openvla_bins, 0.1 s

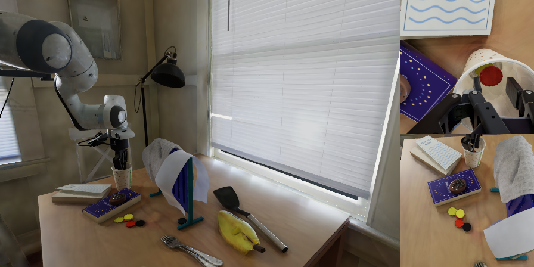R -356 175 970, 1 97 24, -6 -24 97, 37. Camera 481, -1 -97 -24

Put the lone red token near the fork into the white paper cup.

128 128 128 128 128 128 120
